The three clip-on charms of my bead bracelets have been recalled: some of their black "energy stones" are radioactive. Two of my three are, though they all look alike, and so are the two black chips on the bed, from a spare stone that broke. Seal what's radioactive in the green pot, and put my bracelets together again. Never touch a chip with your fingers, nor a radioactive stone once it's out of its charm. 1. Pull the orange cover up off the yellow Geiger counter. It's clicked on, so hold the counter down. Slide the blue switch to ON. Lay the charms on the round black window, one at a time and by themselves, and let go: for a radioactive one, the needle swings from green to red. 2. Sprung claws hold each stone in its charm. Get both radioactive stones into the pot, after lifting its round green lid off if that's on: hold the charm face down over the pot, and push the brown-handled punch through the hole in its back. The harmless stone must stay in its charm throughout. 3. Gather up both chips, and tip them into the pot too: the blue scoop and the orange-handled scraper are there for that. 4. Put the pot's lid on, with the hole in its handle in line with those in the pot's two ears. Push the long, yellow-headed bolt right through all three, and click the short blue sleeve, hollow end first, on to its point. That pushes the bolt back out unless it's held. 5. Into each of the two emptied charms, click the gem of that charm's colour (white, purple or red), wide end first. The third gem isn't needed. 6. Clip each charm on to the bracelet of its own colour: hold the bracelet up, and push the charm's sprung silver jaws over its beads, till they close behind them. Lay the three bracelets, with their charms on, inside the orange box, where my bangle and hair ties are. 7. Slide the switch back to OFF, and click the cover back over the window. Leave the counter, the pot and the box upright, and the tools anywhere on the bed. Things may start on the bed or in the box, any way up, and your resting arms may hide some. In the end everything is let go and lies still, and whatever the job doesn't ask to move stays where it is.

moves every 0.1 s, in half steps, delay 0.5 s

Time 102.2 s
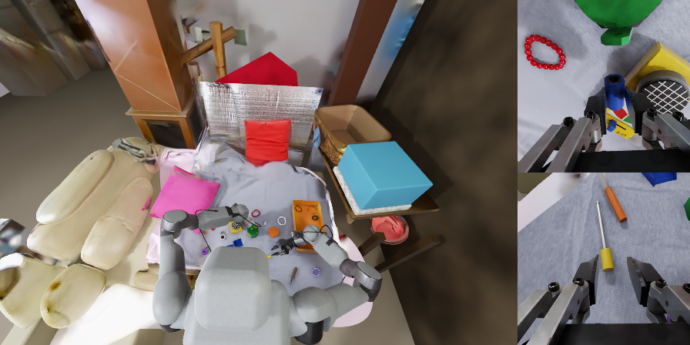C550 R528822353430570487482500598033e616727293 L480820411498593536438527426020e408712348

hold
R489522496
R481544493500502500500
R477550491
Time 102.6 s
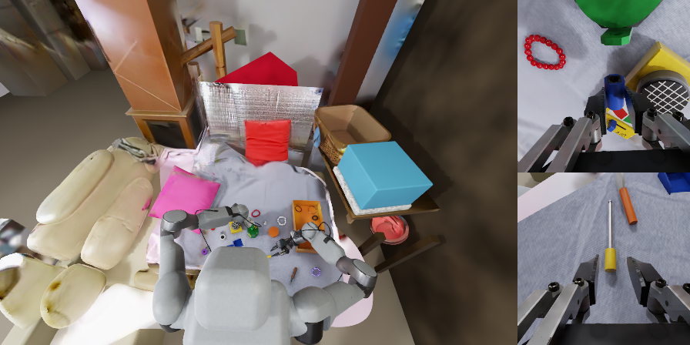C550 R528822353430570483474497596033e614730296 L480820411498593536438527426020e408712348

R483548489
R488534495
R492526496
R496514498500500500467
R497506497500500500467
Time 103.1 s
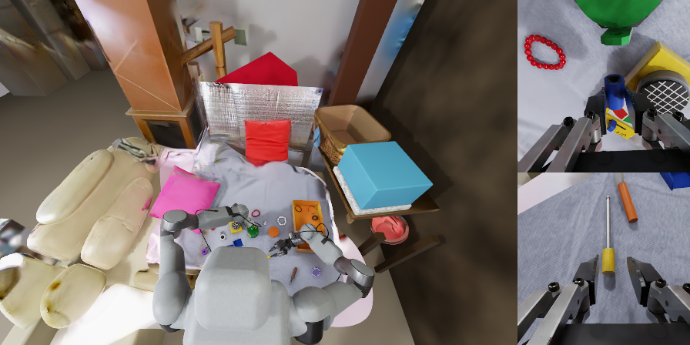C550 R525828352430570484475497597033e612732296 L480820411498593536438527426020e408712348

R500502497500500500477
R500500497500500500485
R502502499500500500485
R502502499500500500485
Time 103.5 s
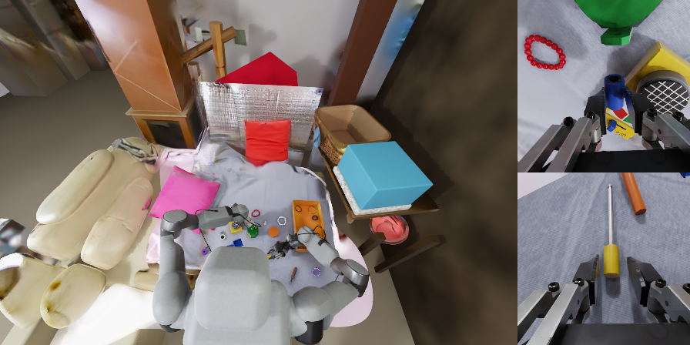C550 R523833352430570484475498597023e610735297 L480820411498593536438527426020e408712348

R499472498
R499444498
R506428510501520502490
R511424525503540503490 Le496512495
R518442519503550503490 Le495514494
R513454518501554504490e540466417 L502502496
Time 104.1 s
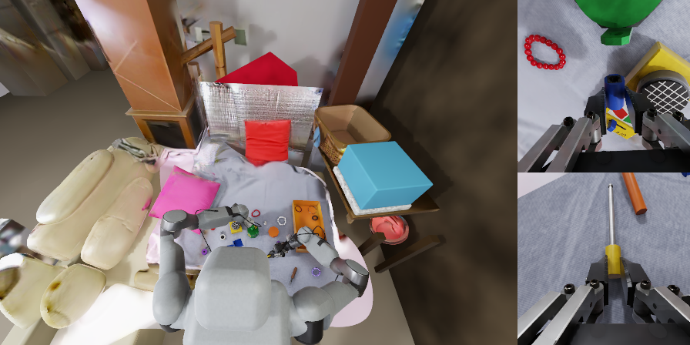C550 R523832351430570483475498597016e611734295 L480820411498593536438527426020e408712348

R513472512498556504490e531472422 L502502496
R514478517501556504490
R514492514501554504490
R514500514500554503490
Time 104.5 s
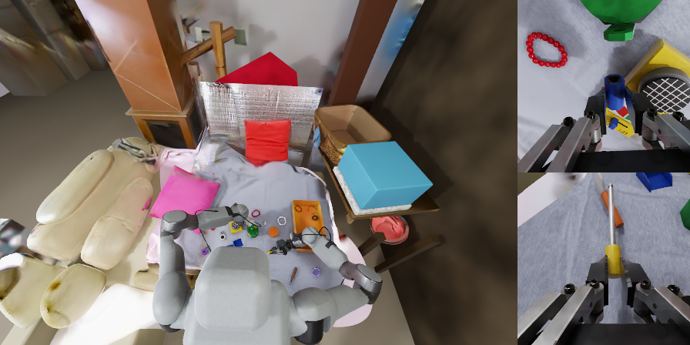C550 R526819357428569503500496600016e619727286 L480819411498593537438528426020e408713348

R511518507498546504490
R507528505500536503490
R501520502498520501490 Le496512495
R493504495 Le496512495
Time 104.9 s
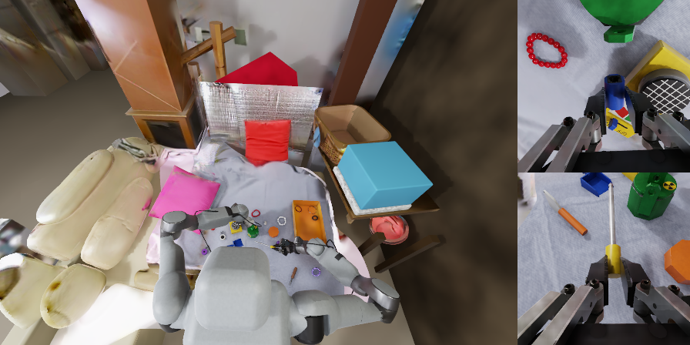C550 R530815363434567534542496591016e624721274 L480819411498593536438528426020e408713348

R498496501
hold
hold
hold
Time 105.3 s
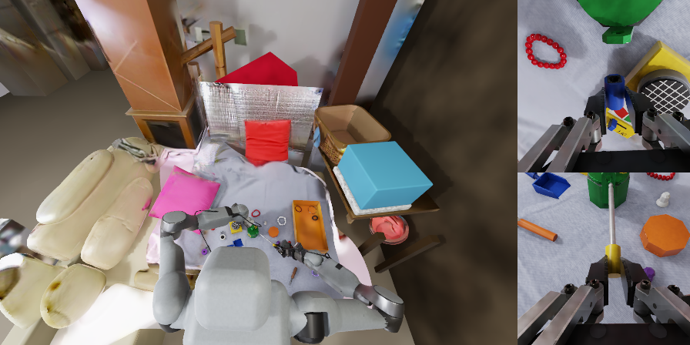C550 R532819365444567549564497577016e625720269 L480819411498593536438527427020e408714348

R495498504
R492500506
R489500509
R491500511499498498490
R489500512
R488498513
R486498512
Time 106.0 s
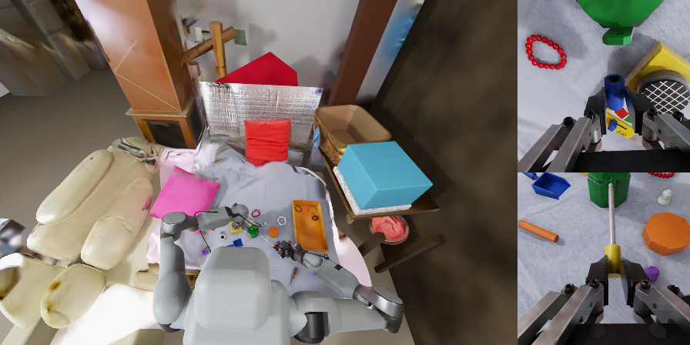C550 R531819365444567549564498576016e624721269 L480819411499593536438527426020e407715347

R488500513
R477500522
R469500529
R465498532
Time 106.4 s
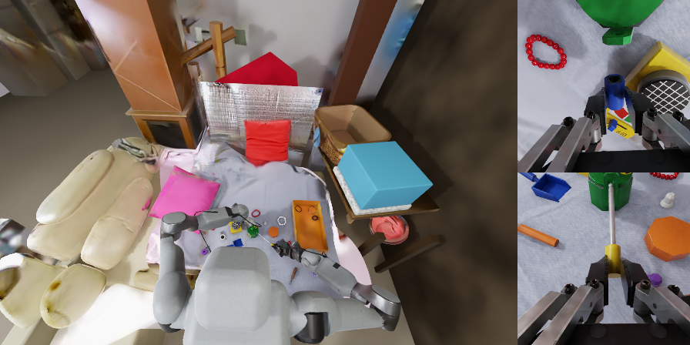C550 R529819367444567548564498577016e623724270 L480819411499593536438527426020e407715347

R466498531
R465498532
R465500532
R465500532
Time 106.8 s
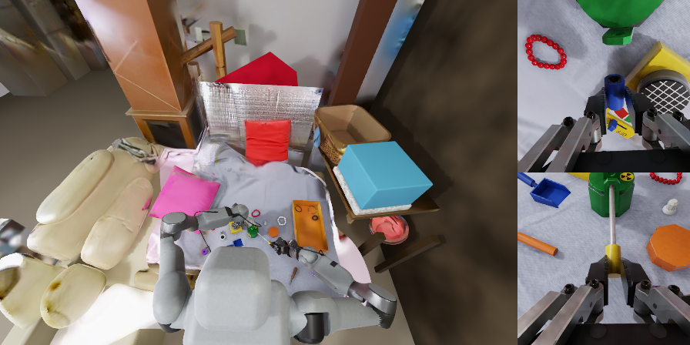C550 R525819370444567548564498577016e621727273 L480819411499593536438527426020e407715347

R466500531
R466500531
R466500531
R474500522
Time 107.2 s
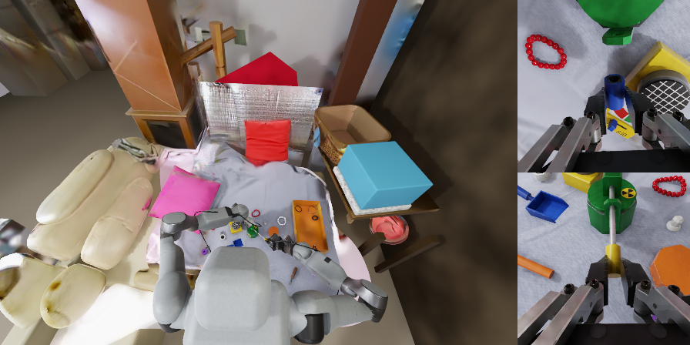C550 R518819377444567548564498577016e617733278 L480819411499593536438527426020e407715347

R484500516
R494502508
R497502503
hold
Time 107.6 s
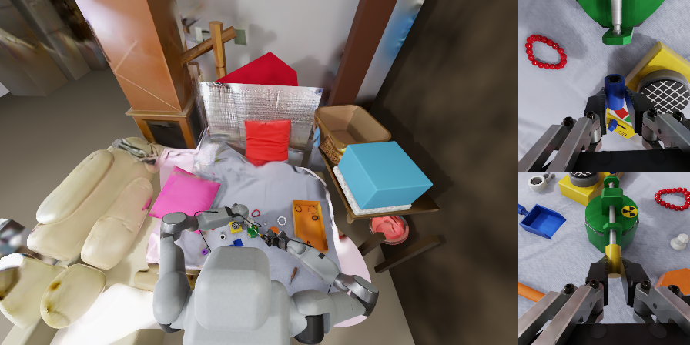C550 R511819383444567548564498577016e613738282 L480819411499593536438527426020e407715347

hold
L503498495
L509498489503500503490
L512496487
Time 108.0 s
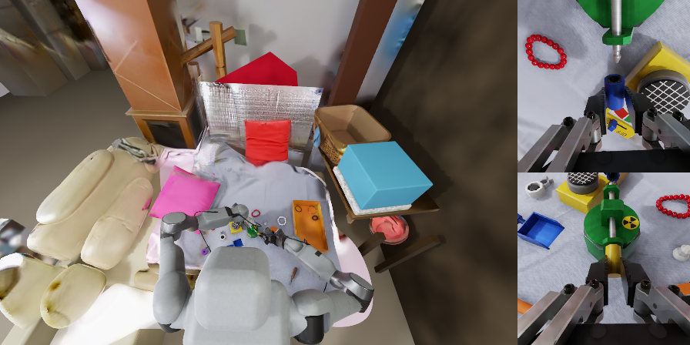C550 R509819384444567548564498577016e611740285 L480819411499593536438527426020e407715347

L518498485503500503490
L517498486
L521498485e507518496
L520498483e506522495
L523502481
L524500482
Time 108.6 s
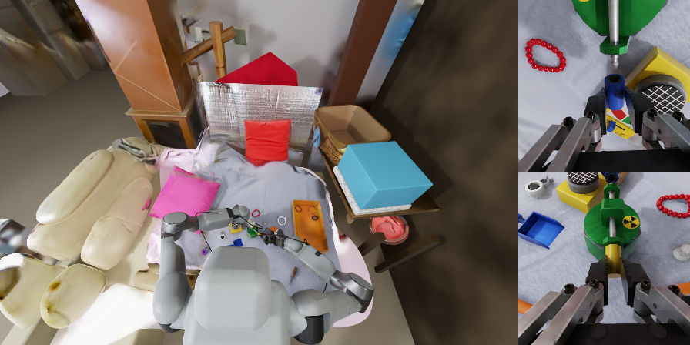C550 R509819384444567548564498577016e611740285 L481819409496593537439527426020e408716347

L526498481
L514498491
L507498496e496518493
Le496518493
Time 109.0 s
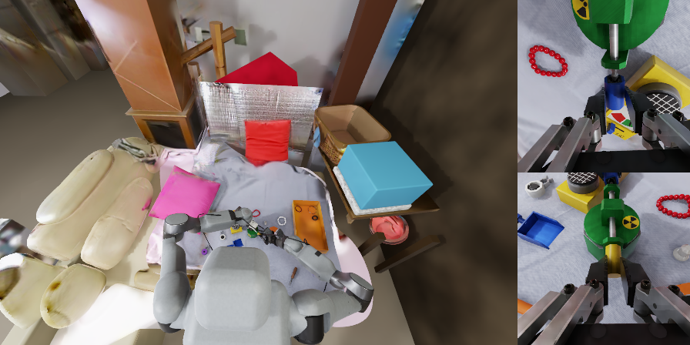C550 R509819384444567548564498577016e611740285 L484819406495592538438527426020e410718347

hold
hold
hold
hold
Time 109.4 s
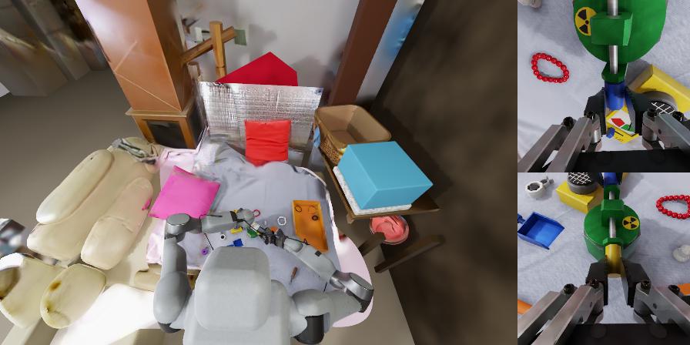C550 R508819384444567548564498577016e611740285 L486819404496593538438527427020e411719347

hold
R500500500500500500519 L501500502500500500519
R500500500500500500519 L501500502500500500519
R500500500500500500516 L501500502500500500517
R500500500500500500505 L500500500500500500507
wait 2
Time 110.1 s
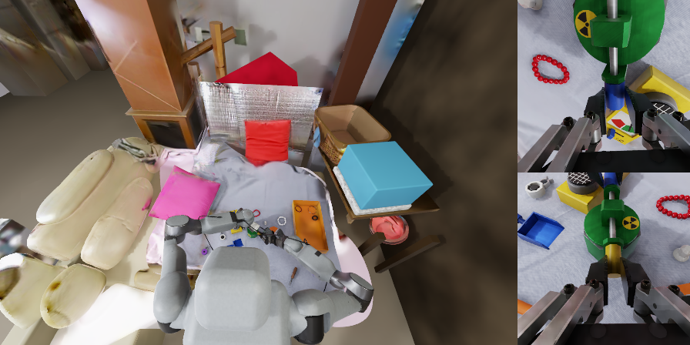C550 R508819384444567548564498577017e611740285 L486819405496593537438527426021e410721346

hold
hold
R517476486 L491474502
R535454470 L484448503
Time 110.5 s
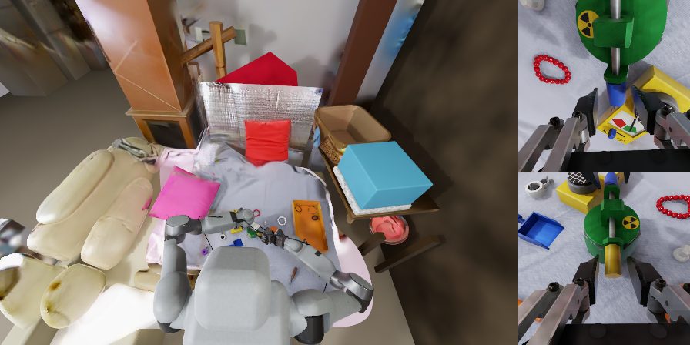C550 R509819384444567548564498577033e613738284 L486819405496593538438527426036e409720346

R565446474497486490500 L467454501506484482518
R578448484492472478500 L456478495509468464518
R603460502491466468500 L438504482505458456514e391572401
R611478501490462467500 L442508478507456455505e406602370
R621500498489460465500 L445510478508456451500
R625508499488460463500 L444514477507456450500
R617522499487462466500 L438512482507454452500
